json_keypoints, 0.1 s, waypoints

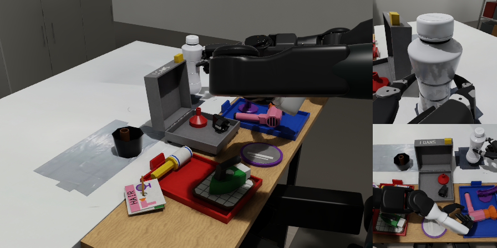R 660 -151 143, 42 87 -26, 90 -43 1, 51, tips 22 58 204, 18 129 203, 3 68 134, -20 76 137, -43 84 138. L 356 -92 94, 51 -68 -53, -86 -41 -30, 57, tips 5 77 186, 9 153 181, 20 97 133, 42 104 129, 65 111 125. Camera 57 906 578, 45 -76 -48, -86 -51 1
{"right": {"points": [609.5, -255.4, 174.0, 627.7, -135.8, 142.1, 691.5, -166.1, 143.0], "thumb": [21.7, 57.8, 204.2], "index": [17.6, 128.7, 202.8], "middle": [3.3, 68.4, 134.4], "ring": [-20.2, 76.2, 136.7], "little": [-43.0, 84.4, 138.0]}, "left": {"points": [295.5, -10.8, 158.6, 323.1, -107.8, 82.9, 389.6, -76.1, 106.0], "thumb": [4.5, 76.6, 186.1], "index": [8.9, 153.4, 181.4], "middle": [19.6, 96.7, 132.6], "ring": [41.8, 103.6, 128.8], "little": [64.6, 110.9, 125.5]}}

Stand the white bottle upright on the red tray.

{"right": {"points": [582.5, -248.5, 184.2, 604.9, -131.1, 152.2, 659.6, -156.9, 152.9], "thumb": [21.8, 57.1, 204.2], "index": [17.6, 129.0, 202.7], "middle": [3.4, 68.4, 134.4]}, "left": {"points": [293.0, 26.3, 164.5, 319.8, -77.7, 97.0, 388.3, -32.5, 105.0], "thumb": [4.6, 77.1, 186.1], "index": [8.9, 152.8, 181.4]}}
